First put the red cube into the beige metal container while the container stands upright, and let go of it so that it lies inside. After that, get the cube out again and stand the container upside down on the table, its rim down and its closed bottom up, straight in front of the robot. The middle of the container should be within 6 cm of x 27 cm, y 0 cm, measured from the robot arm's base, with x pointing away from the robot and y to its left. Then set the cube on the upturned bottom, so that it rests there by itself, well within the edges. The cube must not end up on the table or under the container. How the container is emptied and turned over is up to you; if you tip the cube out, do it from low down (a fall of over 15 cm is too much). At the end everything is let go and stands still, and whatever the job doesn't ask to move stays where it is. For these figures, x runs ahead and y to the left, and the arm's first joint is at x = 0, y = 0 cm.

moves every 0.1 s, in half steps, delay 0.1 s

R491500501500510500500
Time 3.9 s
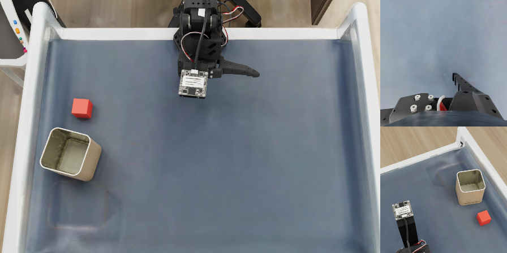C575 R502671307497590457401505516115

R481502503503520499500
R473502502503530497494
R471502503502536496494
R469500502502536496491
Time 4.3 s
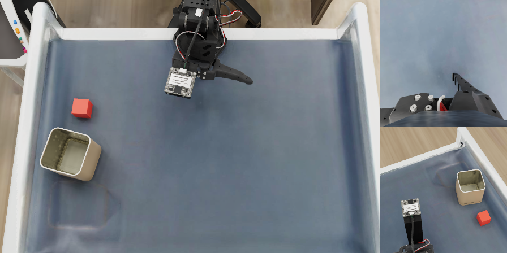C575 R498670307492590458405506532113

R467500501502536496494
R466502503502536496492
R465502505502536496494
R465502505502536496491
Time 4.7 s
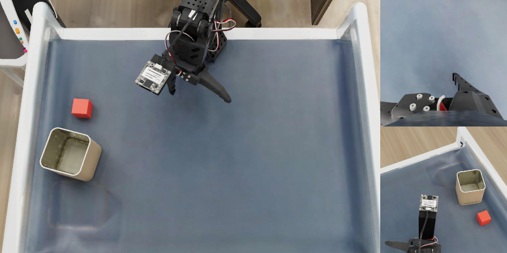C575 R491670307483590460417508555103

R464502502502536494494
R462502503502536494491
R461502505502536494494
R459502504501536494490
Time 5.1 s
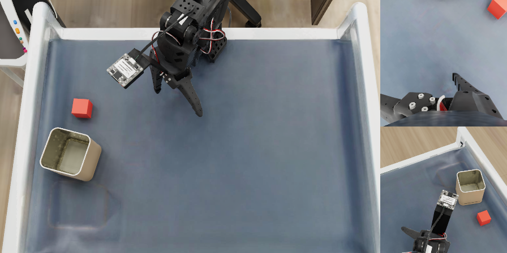C575 R483669307475590465435511575094

R457500503501536494493
R455500504500536496488
R451502503500536496492
R446502503499536493487
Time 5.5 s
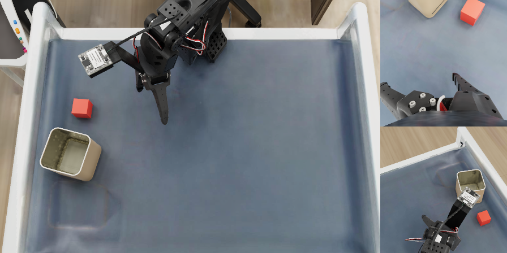C575 R473668307469590470457514589082

R444500504499536493491
R444500504499532493485
R449502502498528495489
R460502502498522495493
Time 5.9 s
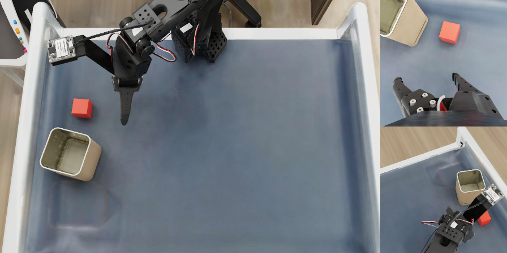C575 R461667307465591476481518597067

R469502502500516496488
R472502503500512496489
R479504504500510496492
R484504502500508496500
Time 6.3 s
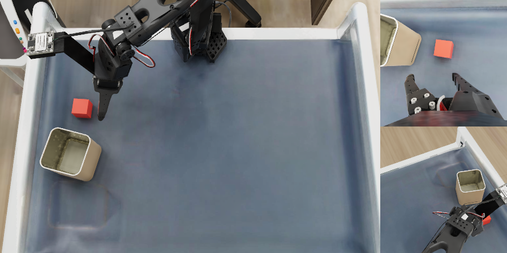C575 R454667307464591479493520598053

R487504501502506496500
R488502502501506498500
R490504502500506496500
R490506502502506496500
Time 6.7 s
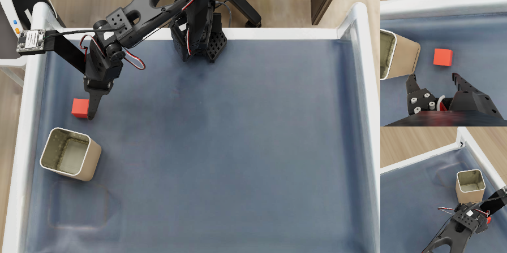C575 R451667307463590480498521598052

R492504503502504496500
R498504504
R503504503
R505506504
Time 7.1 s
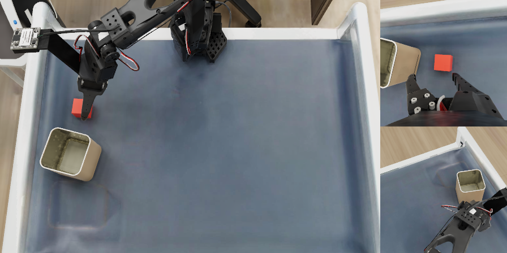C575 R449666307462590480501522598052

R503506503
R504506502
R504506502
R504504502
R504502502
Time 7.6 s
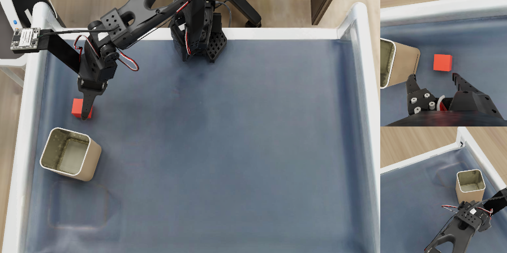C575 R449667307462590480501522598052

hold
R487514501500504500500
R475524502499506502500
R474528504500506500500
R482516501
R489516500
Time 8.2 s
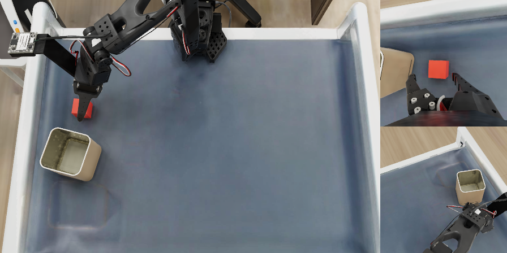C575 R446671308463591482505521598052

R490514498499502502500
R494516498
R494514498
R494514498
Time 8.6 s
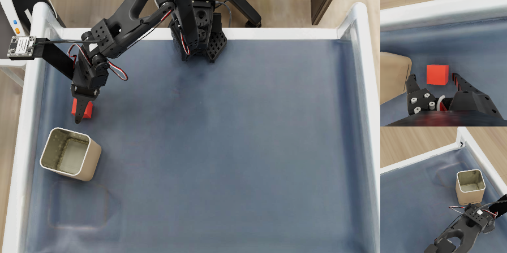C575 R444674308462591482505521598052

R494514498
R494512499
R496506500500500500460
R498500499500500500460
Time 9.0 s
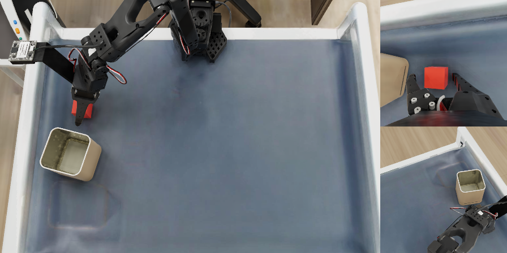C575 R443677307463591483506521598047

R498498499500500500460
R500500500500500500470
R500502500500500500470
R500502500500500500470
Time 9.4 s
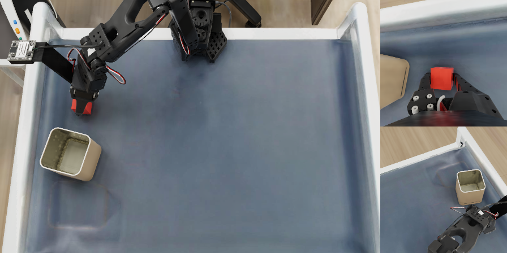C575 R443677307462591482506521598030

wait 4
R500472500501496503490
R500444500503492503490
R499412493502484510490
R496392485503476514490
R495404476502472516490
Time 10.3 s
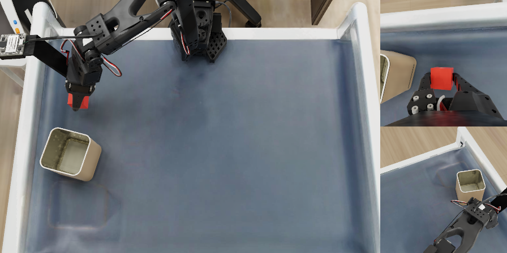C575 R443666307463591483499518598030

R495426467504468515490
R498452460505464513490
R497470457506464511490
R499484456508466508490
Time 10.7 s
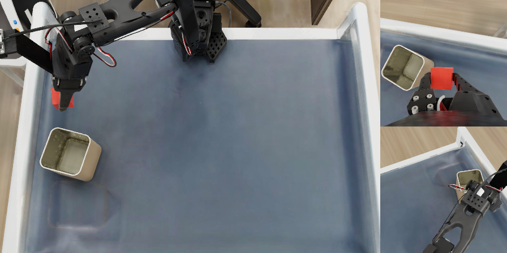C575 R441653301458588477476513596030

R498490454507466509490
R500496454505468509490
R501496461505472509490
R503496468504478506490
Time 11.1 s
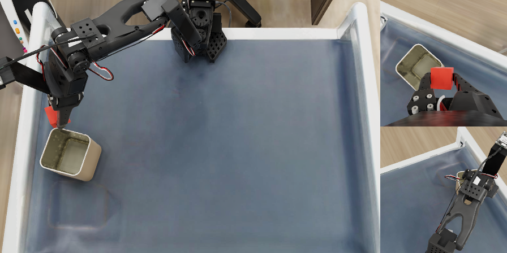C575 R440652293459587472454507589030

R503496482501488503490
R503496484501488503490
R502496481503486503490
R502498479502486505490
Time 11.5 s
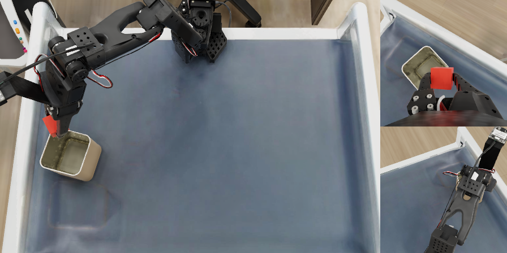C575 R440652290459586470448504585030

R503498484500488504490
R502494481500488504490
R502494481502488505490
R504496486501490503490
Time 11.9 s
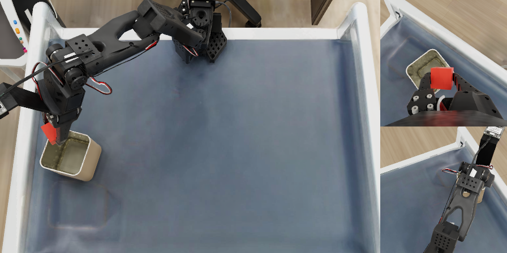C575 R440652286459586468440501580030

R503496493
R503496497
R503496497
R503496497
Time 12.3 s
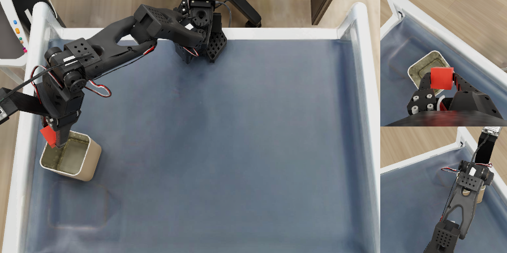C575 R440652285460586468439501579030

R505498498
R503498497
hold
R501494498
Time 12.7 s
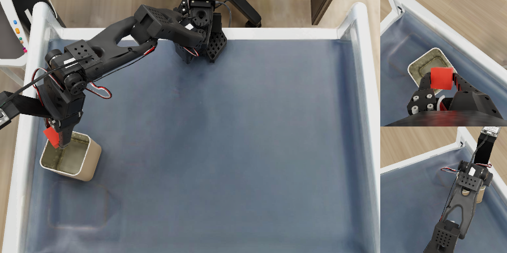C575 R441653285462587469438500579030

R501496498
hold
R511504485500494500490
R523510473503486499490
R514532473504490495490
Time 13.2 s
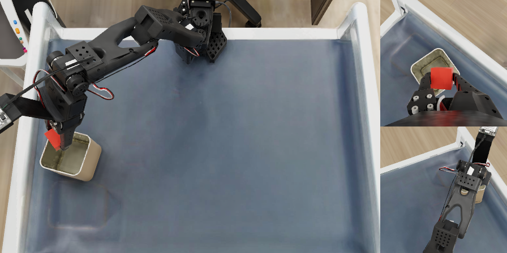C575 R442653283462587468436500576030

R497552481504496495490
R494542493504500495490
R498536495504500495490
R492536492
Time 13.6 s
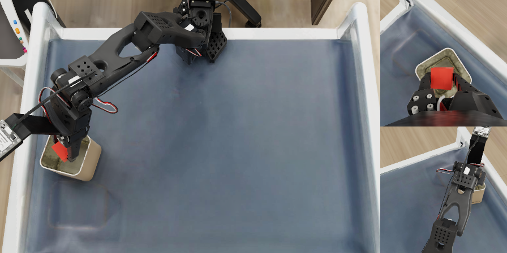C575 R442658280464587468433500574030

R493542495504500495490
R496528498
R496522498
R497522497
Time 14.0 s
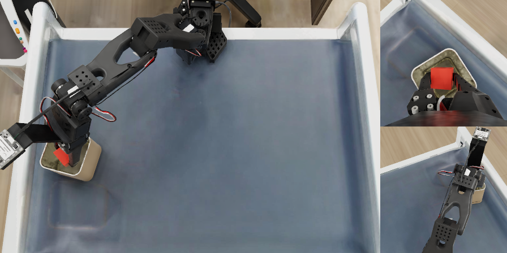C575 R441664279466589469433500574030

R497522497
R496520498502502496490
R496522498
R496520498
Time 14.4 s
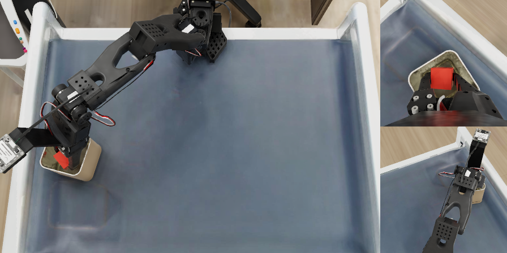C575 R440667278466589469433500574030

R498520499
R499514497
R500508500502500496514
R500506500503500497506
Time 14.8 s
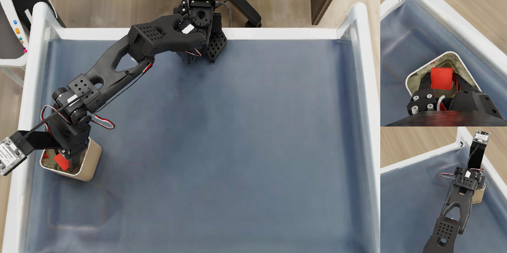C575 R440669277465588469433500574030

R500504500501500498505
R503508503
R501506503
hold
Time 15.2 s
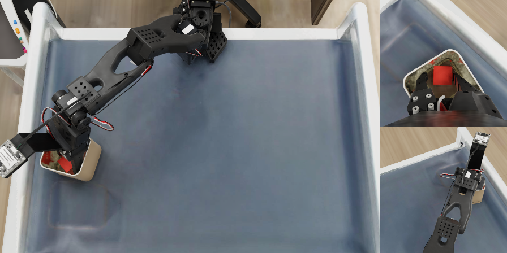C575 R440671278467590470433500574036

hold
hold
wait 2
R507478505
R511454509
